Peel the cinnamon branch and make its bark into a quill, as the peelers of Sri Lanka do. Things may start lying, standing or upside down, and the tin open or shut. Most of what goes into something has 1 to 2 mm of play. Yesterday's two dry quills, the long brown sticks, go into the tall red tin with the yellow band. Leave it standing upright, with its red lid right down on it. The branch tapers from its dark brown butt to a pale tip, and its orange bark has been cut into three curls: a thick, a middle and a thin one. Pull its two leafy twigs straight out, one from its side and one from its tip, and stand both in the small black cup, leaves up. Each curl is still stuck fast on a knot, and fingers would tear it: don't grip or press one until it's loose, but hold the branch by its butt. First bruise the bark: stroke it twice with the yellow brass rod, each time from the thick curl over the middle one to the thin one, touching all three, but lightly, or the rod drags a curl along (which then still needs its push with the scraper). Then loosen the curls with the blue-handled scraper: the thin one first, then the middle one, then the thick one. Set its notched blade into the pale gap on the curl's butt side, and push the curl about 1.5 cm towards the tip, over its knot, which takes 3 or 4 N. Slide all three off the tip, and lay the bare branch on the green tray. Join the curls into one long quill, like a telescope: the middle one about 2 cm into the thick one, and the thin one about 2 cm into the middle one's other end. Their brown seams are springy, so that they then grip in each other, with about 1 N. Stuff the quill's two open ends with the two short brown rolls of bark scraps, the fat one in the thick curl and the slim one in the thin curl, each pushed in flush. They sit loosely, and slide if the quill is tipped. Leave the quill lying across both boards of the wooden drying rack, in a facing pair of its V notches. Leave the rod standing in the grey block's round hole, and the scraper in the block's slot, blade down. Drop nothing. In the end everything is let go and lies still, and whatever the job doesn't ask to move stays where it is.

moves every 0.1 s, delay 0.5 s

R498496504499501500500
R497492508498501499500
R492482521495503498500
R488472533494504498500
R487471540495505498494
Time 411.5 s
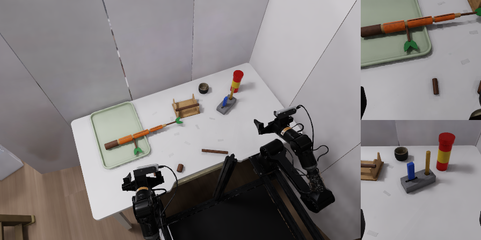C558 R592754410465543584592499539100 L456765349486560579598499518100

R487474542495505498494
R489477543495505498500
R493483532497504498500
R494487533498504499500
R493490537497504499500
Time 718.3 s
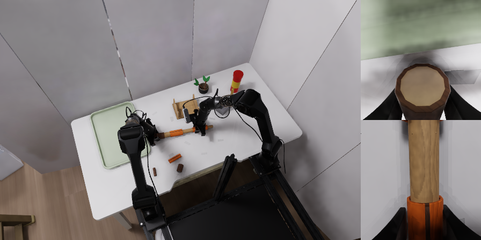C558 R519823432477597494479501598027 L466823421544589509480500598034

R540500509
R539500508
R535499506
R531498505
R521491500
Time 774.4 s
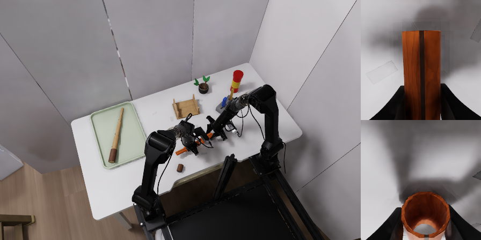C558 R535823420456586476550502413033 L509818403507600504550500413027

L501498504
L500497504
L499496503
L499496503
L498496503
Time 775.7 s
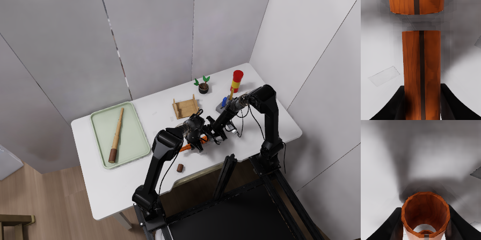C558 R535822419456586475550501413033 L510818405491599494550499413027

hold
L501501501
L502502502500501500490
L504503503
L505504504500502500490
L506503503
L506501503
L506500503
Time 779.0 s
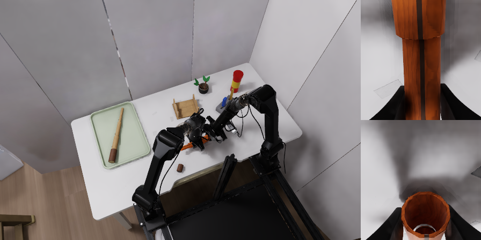C558 R535822419455586475550501413033 L513819407495600496548499413027

L507498505506500491490
L507498505506500491490
L507499505506500491490
L507498505506500492490
L506498505506500492490
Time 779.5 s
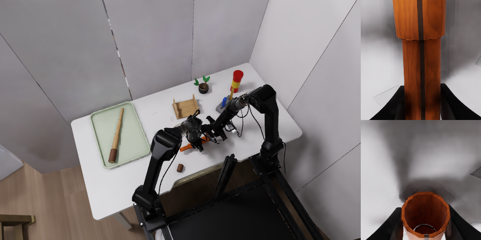C558 R535822419456586475550501414033 L514820407503600501548499412027

L506498504505500492490
L506498504505500492490
L507499504505500492490
L507500504505500494490
L506501504504500496490
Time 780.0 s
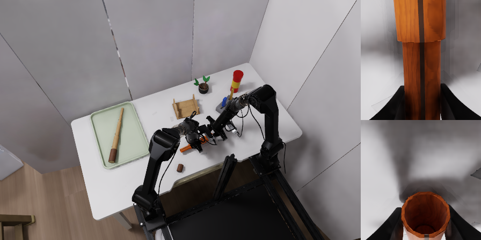C558 R535822419456586475550501414033 L514822408511599505548499412027

L505500503503500497490
L504499503502500498490
L503499502
L503499502
L503499502
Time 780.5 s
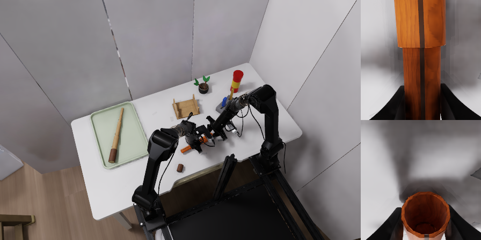C558 R535822420456586475550501414033 L516823409518598509548499412027

L503499502
L503499502
L503499502
L503499502
L502500501
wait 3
R500500500500500500523
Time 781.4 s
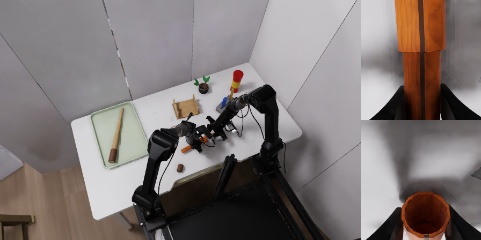C558 R535822420456586475550501414033 L516823409519598510548499412027

R500500500500500500523
R500500500500500500515
hold
hold
hold
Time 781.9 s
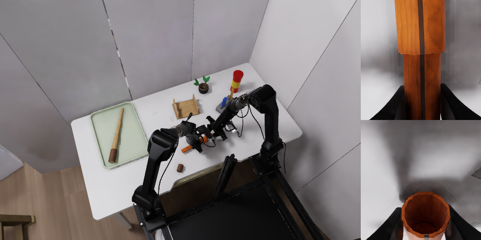C558 R535822420456586475550501414037 L517823409520597511548500412027

hold
R505491502
R509483505
R513476507
R516474507
R512482505 L499498499
R507491504 L499495499
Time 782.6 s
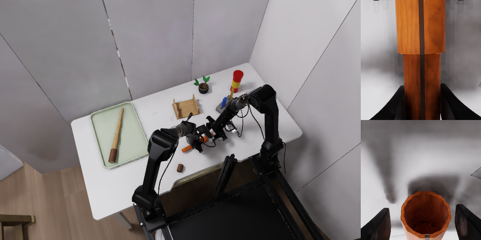C558 R535822420456586475550501414055 L517823410520597511548500412027

R503497502 L497490499
R502499503 L496486501
R501499503 L487483505
R501499503 L479483508501501500490
R501499503 L467486513
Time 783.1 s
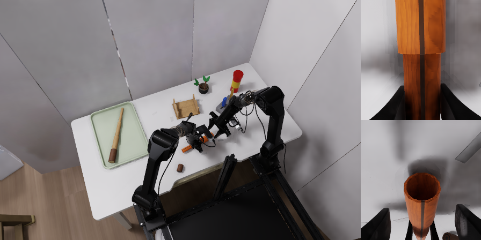C558 R539814421455586475550501413055 L517823410520597511548500412027

R501499502 L460490515501502500490
R501499502 L470494511
R502499502 L469495511
R502499502 L466494512500501500490
R501499502 L472495509
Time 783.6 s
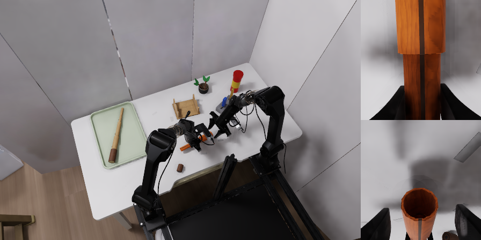C558 R539814421455586475550501413055 L514818410520597510547500412027

R501499502 L468494511500501500490
R501499502 L465493514501501500490
R501499502 L473493512
R497499500501498500500 L470492515502502499490
R493498498501496499500 L465491517
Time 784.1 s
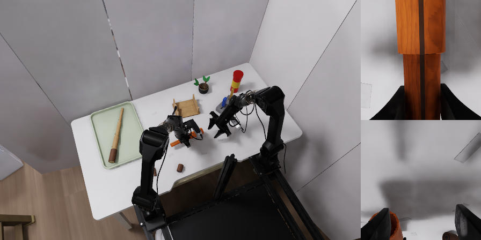C558 R539814421455586475550501413055 L501817415521597510545500411027

R493499498501496499500 L473492514
R484499491500492499500 L469494514501501500490
R476500486500488499500 L465495515500501500490
R479501486500489499500 L473496512
R477501482500487498500 L474498510500501500490
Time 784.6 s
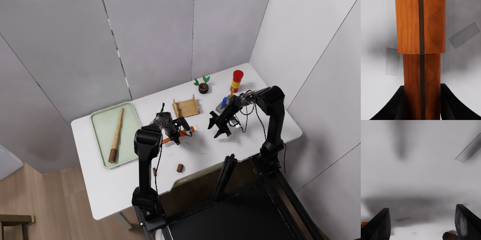C558 R539814422455586475550501413055 L490817418521597509543500410027

R472502479500485497500 L475499509
R472502479500485497500 L478499509500501500490
R471502475501485497495 L482499508
R471502472501485497495 L486498506
R472502472501485497500 L489499505
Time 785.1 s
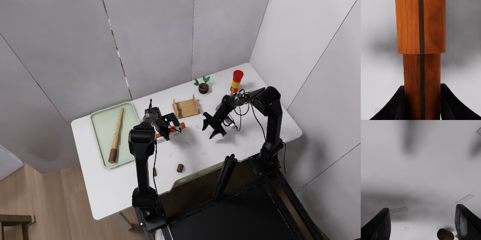C558 R532813419458586472559503419055 L477814424521597510541500409027

R473502470502485497500 L493499504
R474502468502485496500 L496499503
R475502467502485496500 L497499502
R476502466503486497500 L497500502
R478503465503486497500 L497499502
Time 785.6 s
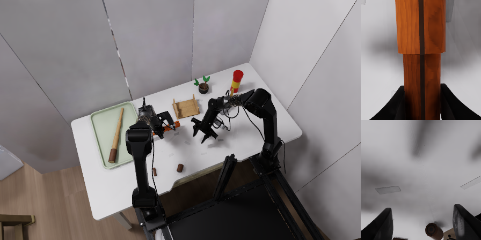C558 R519812410467588465575502434051 L470814426521597510540501408027

R479503466503487497500 L498499502
R486503475502491498500 L498500502
R490503479502492498500 L497500502
R492503481502493498500 L497499502
R492503483503494498500 L497499502
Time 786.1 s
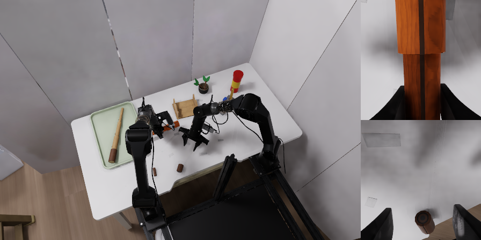C558 R508812399476590462586502450051 L469814426522597510540501408027

R493503483502494499500 L498499502
R494503486502495499500 L497499502
R495503489501496499500 L497500502
R496503490501497499500 L497500502
R497503491501497499500 L497499502
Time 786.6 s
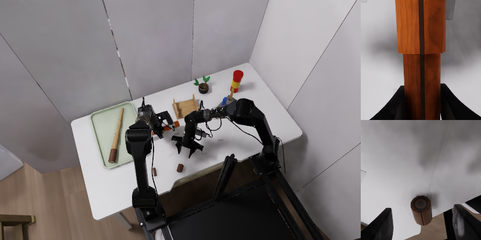C558 R501812388484591463593501463051 L469814426522597510539501408027

R497503490502497499500 L497499502
R497503491502497499500 L497500502
R498503493501497499500 L498499502
R499503496 L497500502
R500503498 L497500502
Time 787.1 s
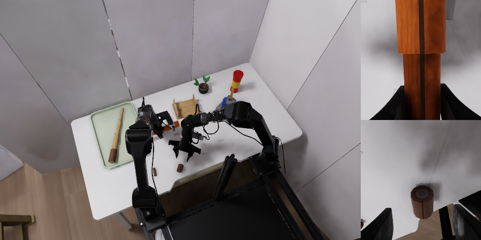C558 R498812384486592463595501468051 L469814426522597510539501408027

R501503498 L497499502
R501503498 L497499502
R501503498 L498500502
R501502498 L497500502
R500503499 L497499502
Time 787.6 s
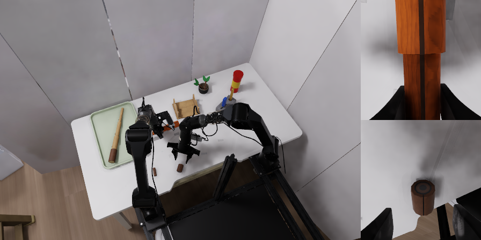C558 R497812381487592464595501470051 L469814426522597510539501408027

R500502499 L498499502
R500502499 L497500502
R500502499 L498499502
R500502499 L497499502
R500502499 L497500502
L497499502
L497499502
L497500502
L498500502
L497500502
L497499502
L497499502
L497499502
L497499502
L498500502
L498500502
L499500502
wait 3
